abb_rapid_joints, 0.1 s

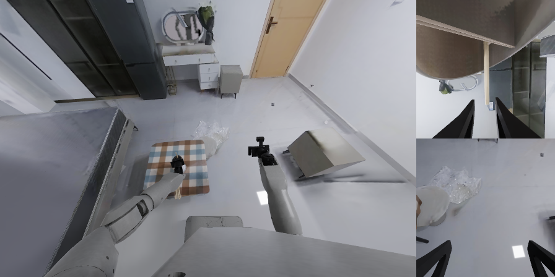R joints 6 -8 -1 97 0 -39 0, 594 -291 418, 78 -8 -62, 0 -99 12, 89. L joints 20 29 -61 -49 -118 29 31, 613 331 220, 89 29 -36, -31 95 1, 24. Torso joints -275. Base. Camera 159 61 1152, 57 0 -82, 0 -100 0
T_ROB_R: MoveAbsJ [6.1,-7.5,-1.0,96.6,-0.1,-39.1,0.3], vmax, fine, tool0;
T_ROB_R: g_MoveTo 89.3;
T_ROB_L: MoveAbsJ [19.7,28.7,-60.8,-48.8,-118.1,28.7,31.1], vmax, fine, tool0;
T_ROB_L: g_MoveTo 24.0;
Set_torso [-275.0];
Set_base [0.0,0.0,0.0];

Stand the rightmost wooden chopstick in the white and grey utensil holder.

T_ROB_L: g_MoveTo 24.3;
